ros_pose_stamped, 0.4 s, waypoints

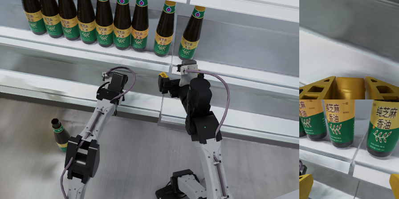R 300 -289 445, 96 -20 -21, -20 -98 1, 93. L 491 -99 155, 64 -9 -76, -18 -98 -3, 32. Camera -130 81 1108, 46 -30 -84, -41 -91 10
right_pose: {position: {x: 0.2996, y: -0.2892, z: 0.4451}, orientation: {x: 0.773, y: -0.075, z: 0.626, w: 0.069}}
right_gripper: {position: 0.0929}
left_pose: {position: {x: 0.4915, y: -0.0985, z: 0.1554}, orientation: {x: 0.934, y: -0.088, z: 0.347, w: 0.017}}
left_gripper: {position: 0.0324}

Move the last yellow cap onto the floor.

right_pose: {position: {x: 0.3007, y: -0.2530, z: 0.4190}, orientation: {x: 0.775, y: -0.032, z: 0.630, w: 0.039}}
right_gripper: {position: 0.0935}
left_pose: {position: {x: 0.5019, y: -0.0417, z: 0.1988}, orientation: {x: 0.932, y: -0.055, z: 0.357, w: 0.021}}
left_gripper: {position: 0.0000}
